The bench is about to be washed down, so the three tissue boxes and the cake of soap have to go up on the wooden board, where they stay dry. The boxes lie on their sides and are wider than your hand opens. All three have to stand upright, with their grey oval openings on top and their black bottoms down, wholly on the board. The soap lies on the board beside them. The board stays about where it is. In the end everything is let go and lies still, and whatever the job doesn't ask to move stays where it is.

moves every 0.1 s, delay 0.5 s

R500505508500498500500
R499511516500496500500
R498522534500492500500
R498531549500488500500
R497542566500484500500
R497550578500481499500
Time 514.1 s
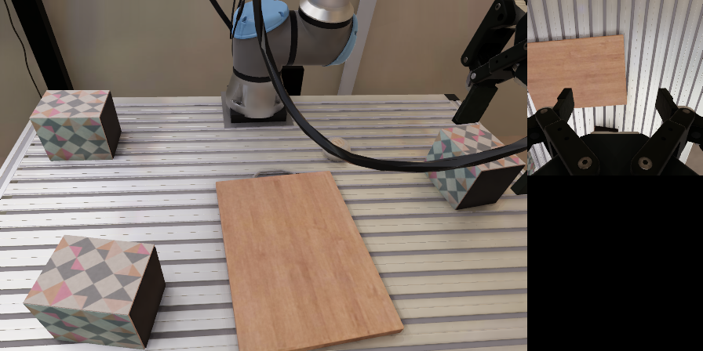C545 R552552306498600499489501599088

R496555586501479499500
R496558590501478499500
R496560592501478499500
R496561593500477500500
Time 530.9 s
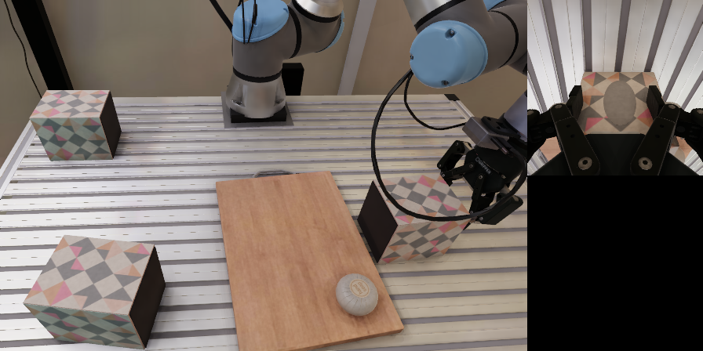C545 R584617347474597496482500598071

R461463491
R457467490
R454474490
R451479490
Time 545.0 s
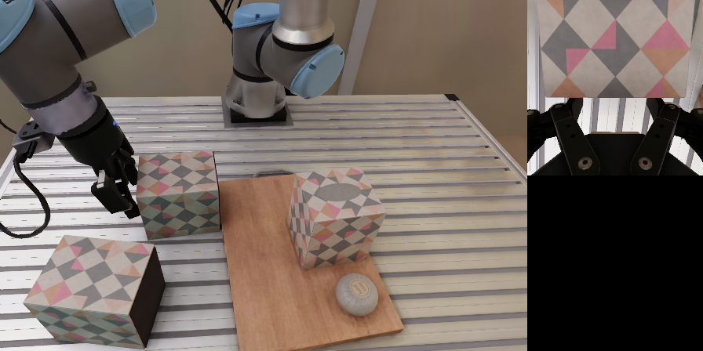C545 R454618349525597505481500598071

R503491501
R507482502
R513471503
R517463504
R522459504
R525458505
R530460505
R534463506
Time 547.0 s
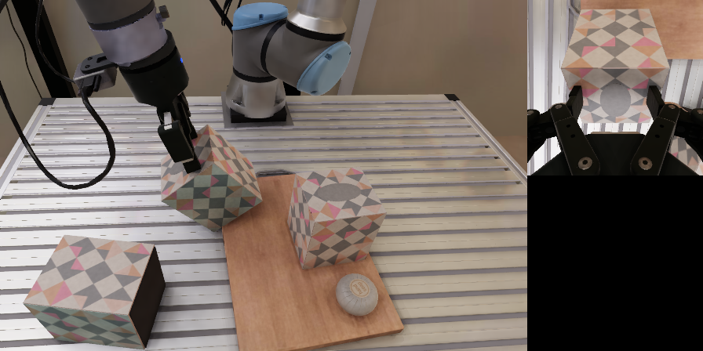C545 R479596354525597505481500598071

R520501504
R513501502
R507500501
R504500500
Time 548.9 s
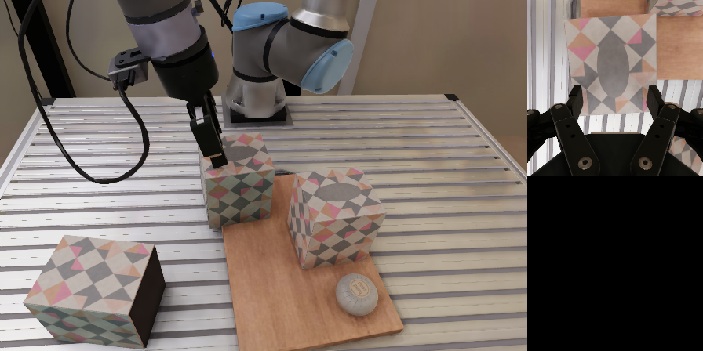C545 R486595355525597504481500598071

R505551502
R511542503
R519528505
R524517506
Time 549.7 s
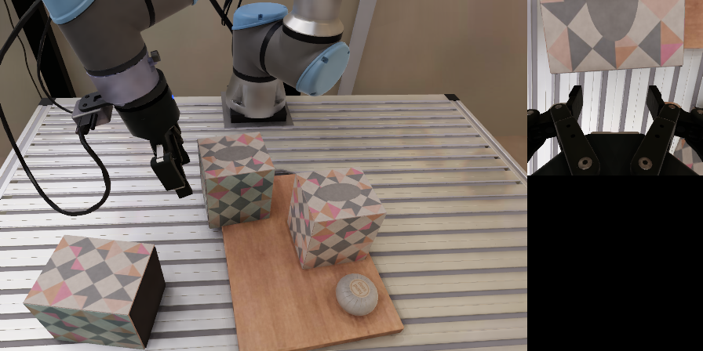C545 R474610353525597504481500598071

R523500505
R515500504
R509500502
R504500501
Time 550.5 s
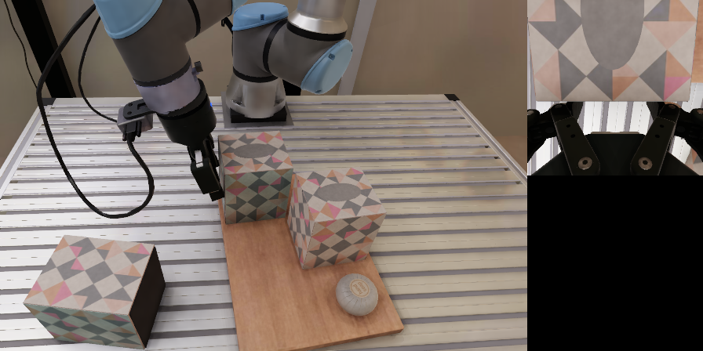C545 R487613355525597505481500598071

R493493499
R487486498
R475472490500502499500
R465461482500503500500
R456457471500505500500
R450457462500506500500
R441467450500509500500
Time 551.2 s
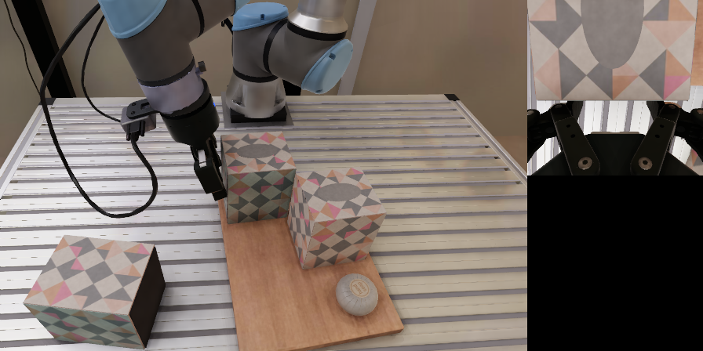C545 R487613355525597505481500598071

R433477441500511500500
R426488434500512500500
R421496429500513500500
R419501427500513499500
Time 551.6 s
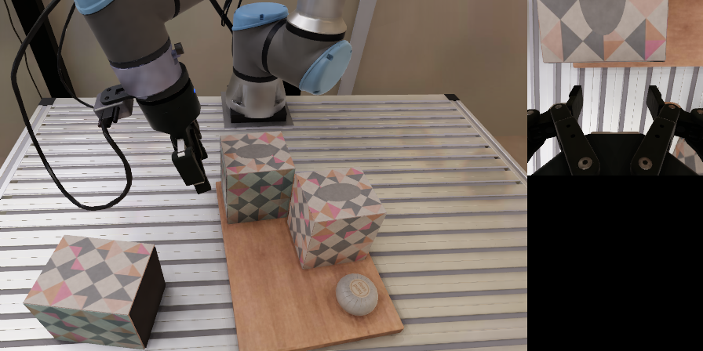C545 R480605352525597504483500599071

R418504426500513499500
R422505430500512499500
R426506434500512500500
R439505446501510500500
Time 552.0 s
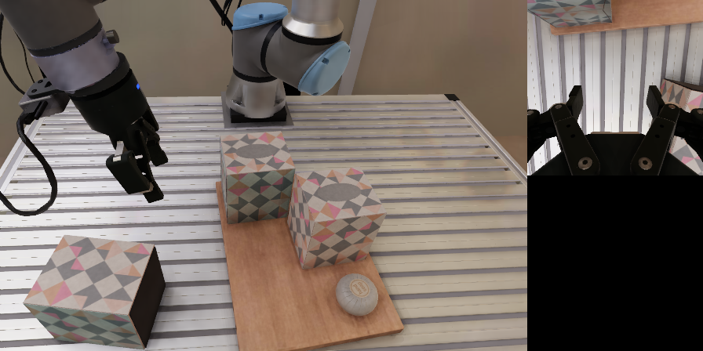C545 R463598336525597502493500600071

R451505457501508500500
R467503471501505500500
R479502483500503500500
R488502491
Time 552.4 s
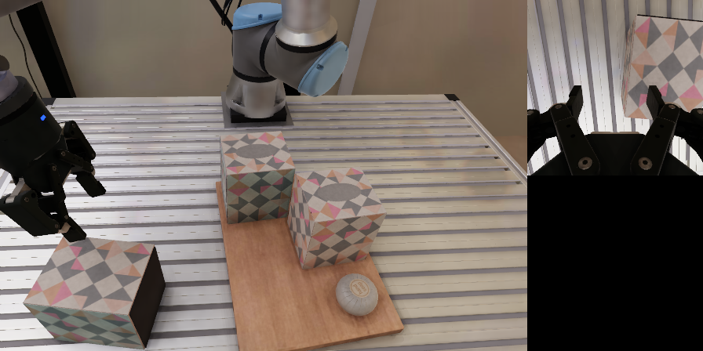C545 R446599321526597499502501600071

R494501496
R496501498
R497501499
R498501499
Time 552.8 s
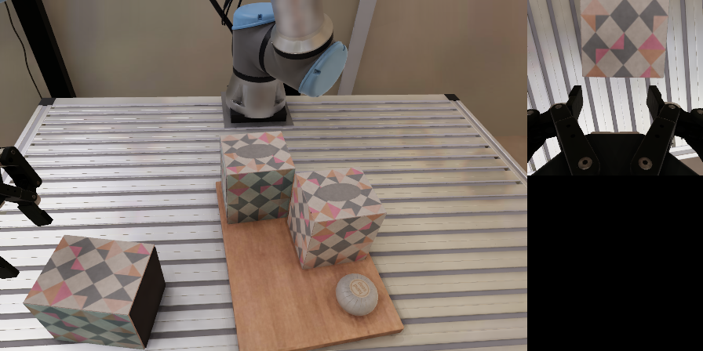C545 R433600310526597498509500600071

hold
hold
hold
hold
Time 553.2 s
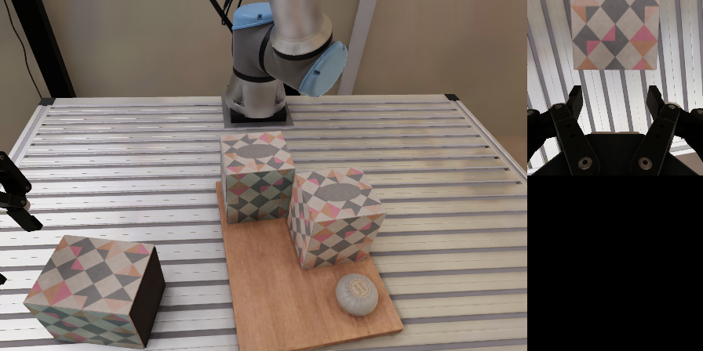C545 R431600309526597497510500600071

hold
R501510501
R501521501
R501539501
R501554501
R504555500
R507551500
R514536502501503500500
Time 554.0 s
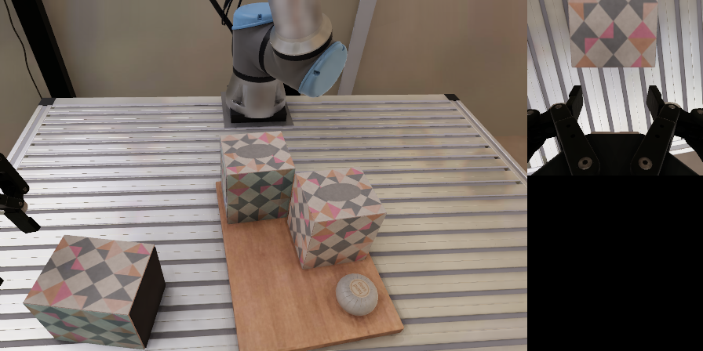C545 R431600308526597497510500600071

R521523504501506500500
R527513509501516500500
R532507514500524500500
R542502507500521500500
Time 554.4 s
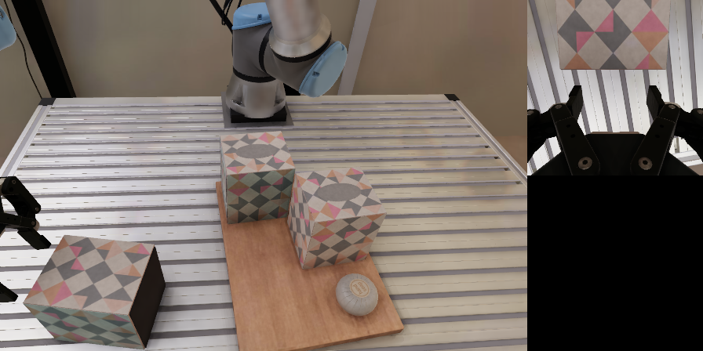C545 R431611308526597497510500600071

R551500500500516500500
R552499484500497500500
R551499471500481500500
R549499463500464500500
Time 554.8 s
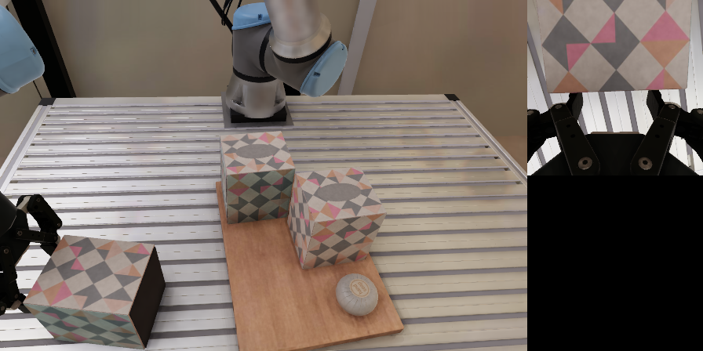C545 R435618309526597496516500599071

R548499458500453500500
R545500467500458500500
R542500476500466500500
R536491487500478499500
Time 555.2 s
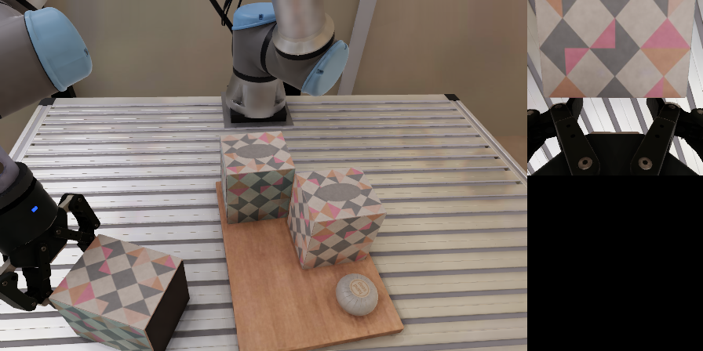C545 R447619308525597493526500596071

R530482495500488499500
R527471500500494500500
R525462503
R526458504
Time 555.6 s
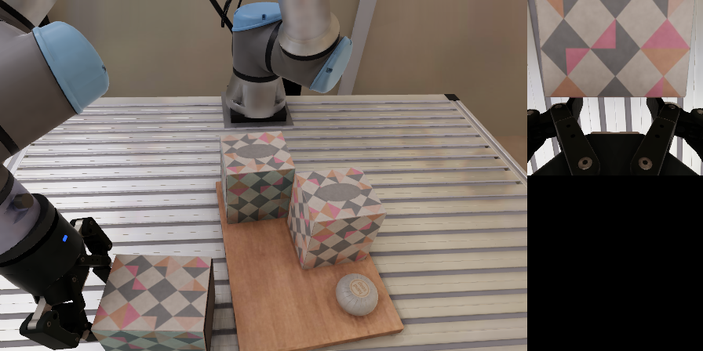C545 R457618300526597501496500600071

R528457505
R532459506
R536462507
R540467508
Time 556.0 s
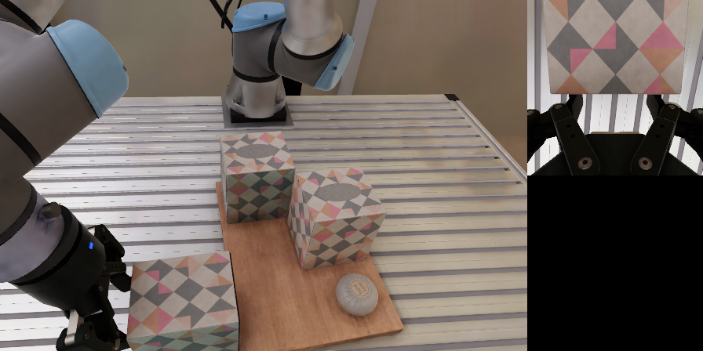C545 R464615298526597505482500598071

R544472509
R547478510
R548483511
R547487511
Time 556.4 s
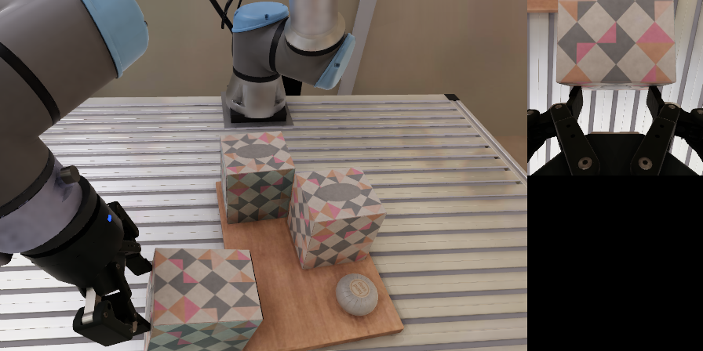C545 R472604299525597505482500598071

R546489510
R542492509
R537495508
R533498507
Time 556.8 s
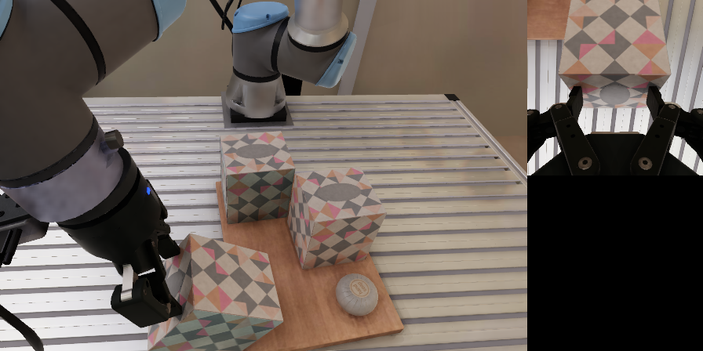C545 R482598301525597505482500598071

R531500507
R529501506
R527501506
R521500505
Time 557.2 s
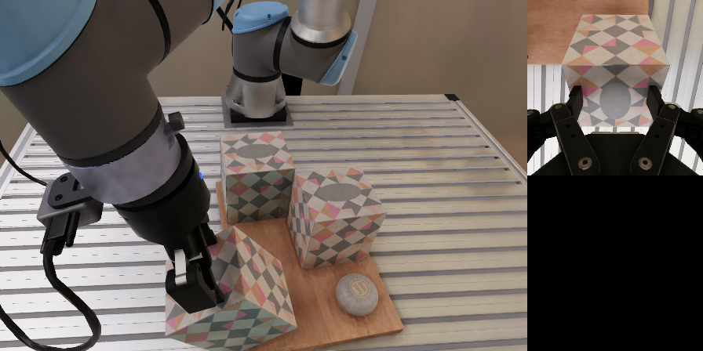C545 R491596303525597505482500598071

R514500504
R508500502
R505500502
R503500501
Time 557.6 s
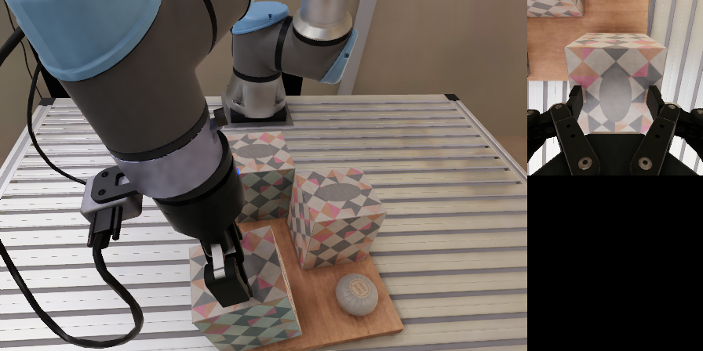C545 R499596304525597505482500598071

R502499501
hold
hold
hold
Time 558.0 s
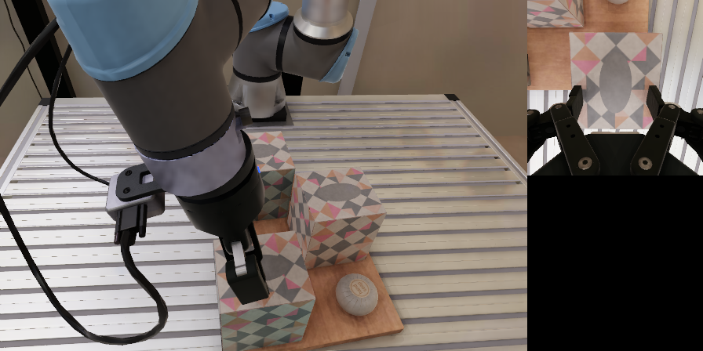C545 R503596305525597505482500598071

hold
hold
R490498497
R481495494
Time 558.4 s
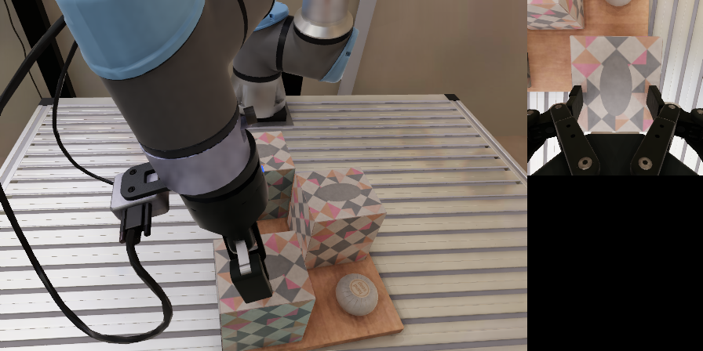C545 R503596305525597505482500598071

R462494490
R447495487
R443500487
R444505488
R457519491
R470531494
R484545497
R494556499
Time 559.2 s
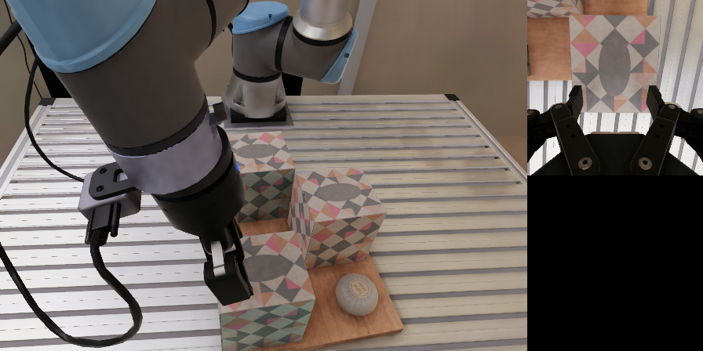C545 R494594303525597505482500598071

R503553501
R509546502
R516531504
R522520505
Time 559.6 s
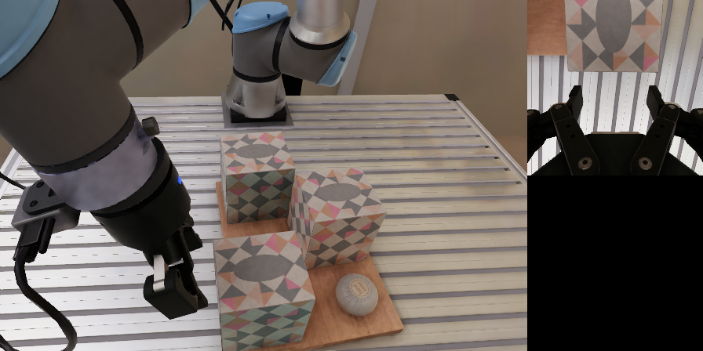C545 R485598301525597505482500598071

R526511506
R529506506
R530503506
R529501506
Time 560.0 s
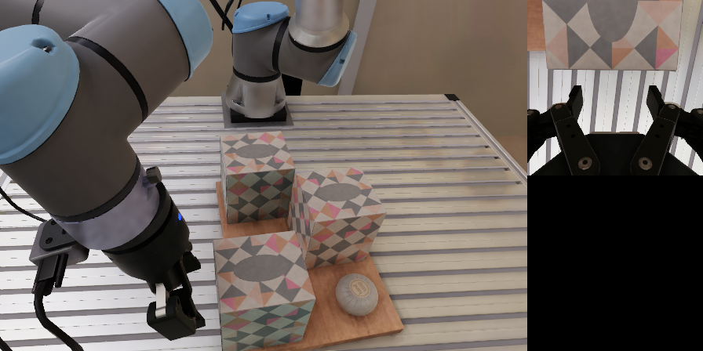C545 R485609301525597504482500598071

R522500504
R515500503
R509500501
R505500500
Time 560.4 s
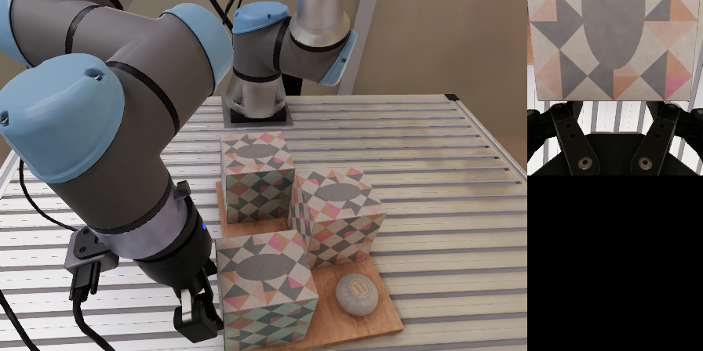C545 R491613302525597505482500598071

R502500500
hold
hold
hold
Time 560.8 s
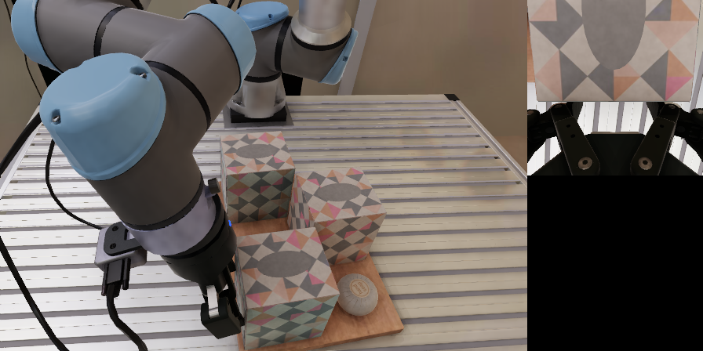C545 R497613303525597505482500598071

hold
R494495499
R488489497
R475477495500499500506
R463467492500500500506
R450455490500500500511
R440446488500500500511
R439444488500500500511
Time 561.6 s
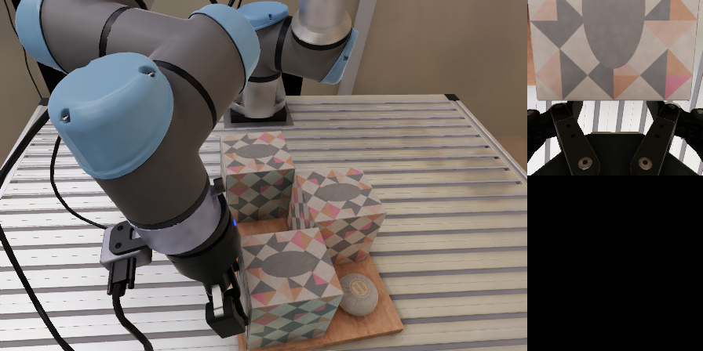C545 R497613303525597505482500598071

R440445489500500500509
R450454491500500500507
R459463493500500500506
R472475496
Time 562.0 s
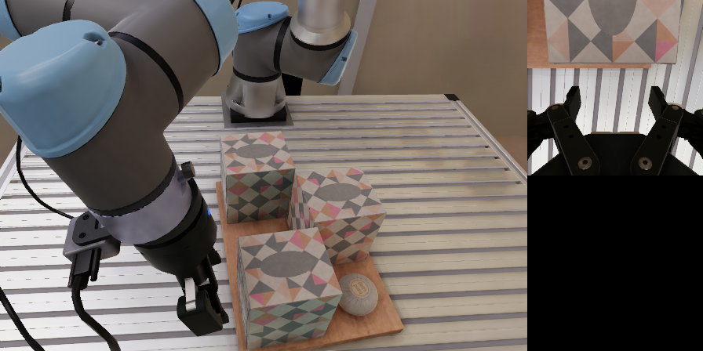C545 R490606302525597505481500598076

R482486497
R489493499
R494497499
R496499500
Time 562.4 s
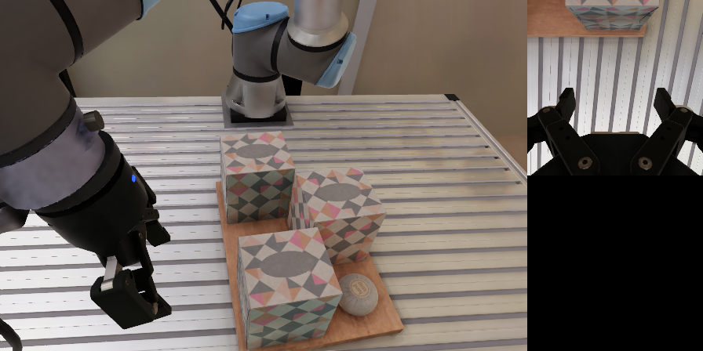C545 R476593299525597504481500598086

R497500500
R498500500
hold
hold
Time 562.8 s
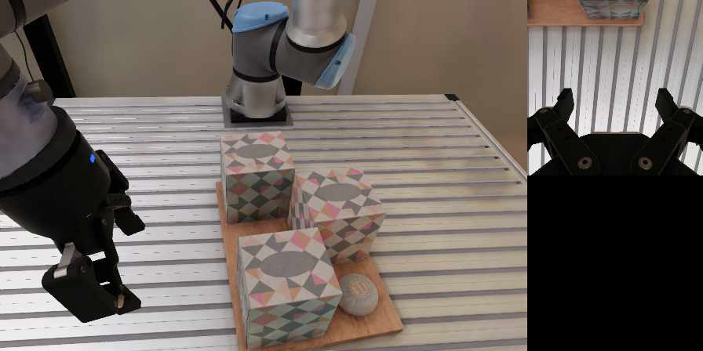C545 R471588298526597504481501598088

hold
hold
hold
hold
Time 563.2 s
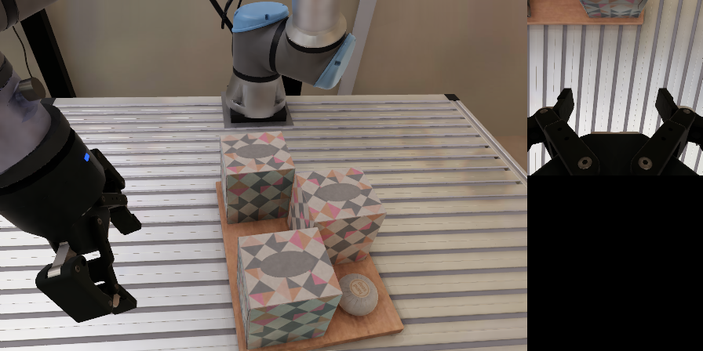C545 R470588298526597505481500598088

hold
hold
hold
hold
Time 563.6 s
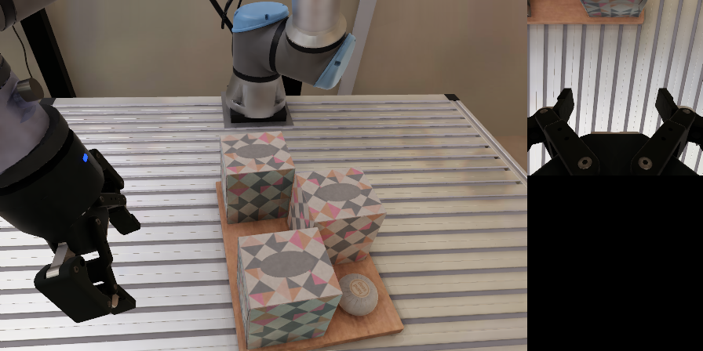C545 R470588298526597505481500598088

hold
hold
hold
hold
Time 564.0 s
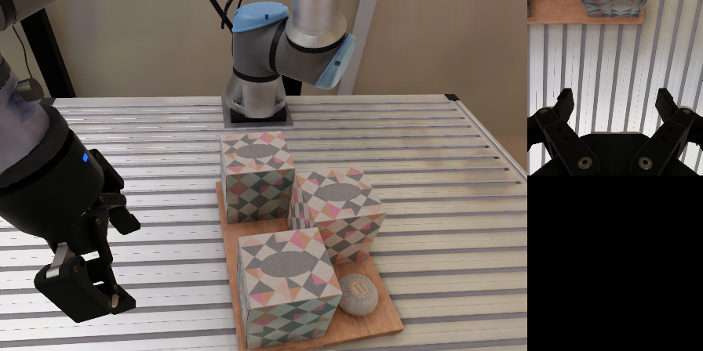C545 R470588298526597505481500598088

hold
hold
hold
hold
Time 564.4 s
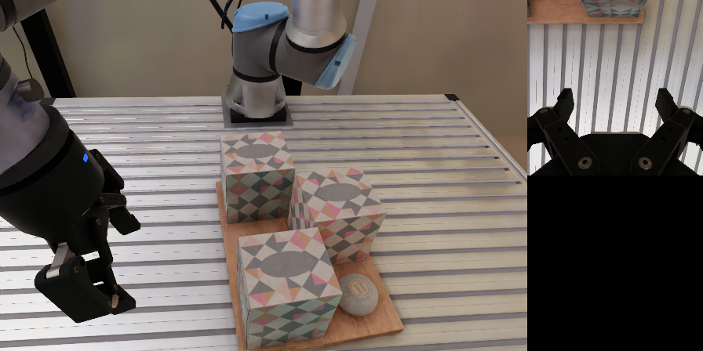C545 R470588298526597505481500598088

done
